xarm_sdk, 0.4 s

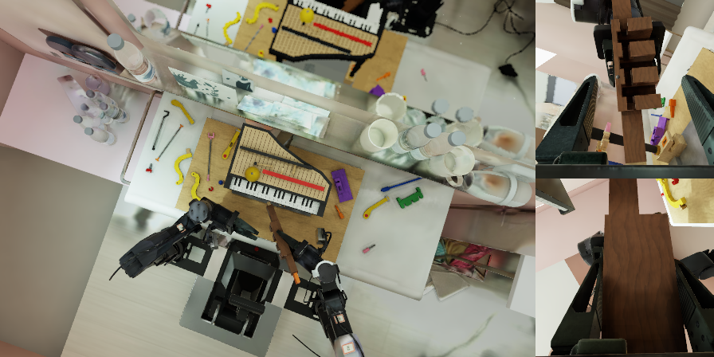R 233 -36 258, 29 93 -23, -37 -11 -92, 49. L 210 47 264, -14 -99 8, -34 -3 -94, 66. Camera 329 46 1296, 6 2 -100, 36 -93 0
right.set_servo_cartesian([232.8, -35.6, 258.4, -104.0, 18.2, -22.0])
right.set_gripper_position(414)
left.set_servo_cartesian([209.8, 46.5, 263.6, -85.0, -19.2, 170.2])
left.set_gripper_position(557)

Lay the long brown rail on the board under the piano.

right.set_servo_cartesian([231.2, -1.7, 259.7, -98.4, 18.3, -14.4])
right.set_gripper_position(314)
left.set_servo_cartesian([209.1, 45.7, 263.8, -85.0, -18.9, 170.0])
left.set_gripper_position(545)
